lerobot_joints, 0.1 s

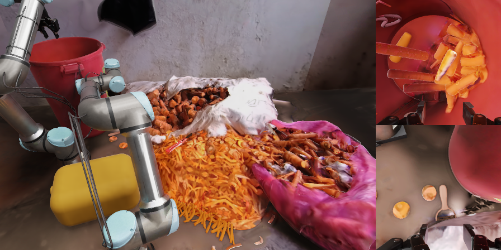R joints -17 -126 -64 -72 95 -268, 335 382 216, -4 17 -99, 34 93 15, 53. L joints 132 -105 65 -67 -89 -3, 180 666 614, 20 20 -96, -71 71 0, 56. Camera -88 -784 982, 52 61 -61, 76 -65 0
{"right_j1.pos": -17.3, "right_j2.pos": -125.5, "right_j3.pos": -64.1, "right_j4.pos": -72.1, "right_j5.pos": 95.1, "right_j6.pos": -267.5, "right_grip.pos": 60, "left_j1.pos": 131.7, "left_j2.pos": -104.9, "left_j3.pos": 65.2, "left_j4.pos": -67.0, "left_j5.pos": -89.1, "left_j6.pos": -2.8, "left_grip.pos": 63}

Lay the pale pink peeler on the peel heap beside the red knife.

{"right_j1.pos": -12.8, "right_j2.pos": -130.1, "right_j3.pos": -71.3, "right_j4.pos": -60.7, "right_j5.pos": 90.7, "right_j6.pos": -267.4, "right_grip.pos": 60, "left_j1.pos": 131.7, "left_j2.pos": -104.9, "left_j3.pos": 65.2, "left_j4.pos": -67.0, "left_j5.pos": -89.2, "left_j6.pos": -2.8, "left_grip.pos": 64}
